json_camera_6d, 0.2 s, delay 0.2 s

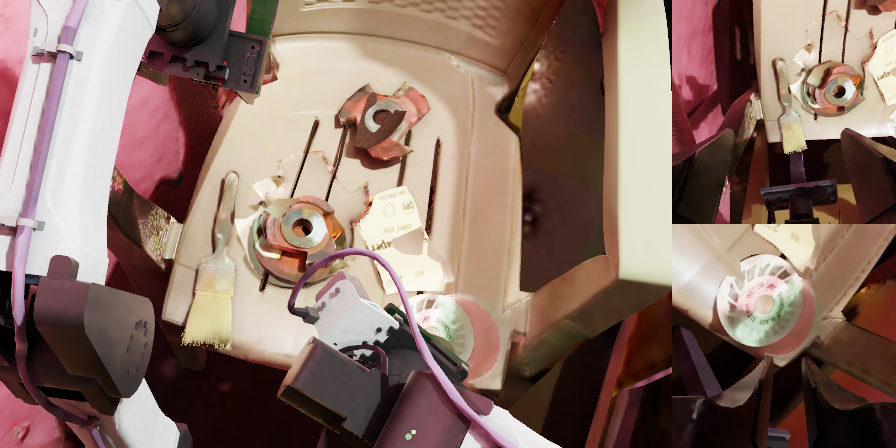R 103 137 703, 15 -32 94, 64 -69 -34, 23. L -127 -142 646, 9 1 100, 97 23 -9, 87. Camera 801, 0 -37 -93
{"right": {"position": [0.103, 0.137, 0.703], "rotation": [-0.750, -0.654, -0.100, 0.644, -0.687, -0.337], "gripper": 0.023}, "left": {"position": [-0.127, -0.142, 0.646], "rotation": [0.227, -0.974, -0.012, 0.969, 0.227, -0.094], "gripper": 0.087}}

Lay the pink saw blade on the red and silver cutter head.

{"right": {"position": [0.106, 0.152, 0.721], "rotation": [-0.924, -0.382, -0.014, 0.331, -0.780, -0.531], "gripper": 0.023}, "left": {"position": [-0.126, -0.145, 0.635], "rotation": [0.229, -0.972, -0.047, 0.968, 0.232, -0.096], "gripper": 0.087}}
